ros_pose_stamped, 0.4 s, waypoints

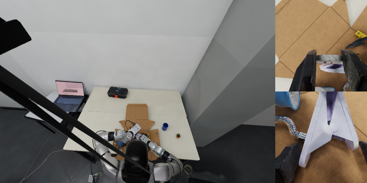R 281 -20 23, 55 69 -48, 82 -56 13, 82. L 306 15 158, 67 -38 -63, -65 -71 -26, 33. Camera -79 -15 1034, 69 4 -72, 5 -100 0
right_pose: {position: {x: 0.2811, y: -0.0196, z: 0.0234}, orientation: {x: -0.745, y: -0.429, z: -0.476, w: 0.187}}
right_gripper: {position: 0.0815}
left_pose: {position: {x: 0.3055, y: 0.0148, z: 0.1581}, orientation: {x: 0.821, y: -0.377, z: 0.427, w: 0.036}}
left_gripper: {position: 0.0329}

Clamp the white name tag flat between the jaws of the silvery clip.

right_pose: {position: {x: 0.2808, y: -0.0192, z: 0.0226}, orientation: {x: -0.744, y: -0.431, z: -0.474, w: 0.188}}
right_gripper: {position: 0.0448}
left_pose: {position: {x: 0.3055, y: 0.0147, z: 0.1579}, orientation: {x: 0.821, y: -0.377, z: 0.427, w: 0.036}}
left_gripper: {position: 0.0000}
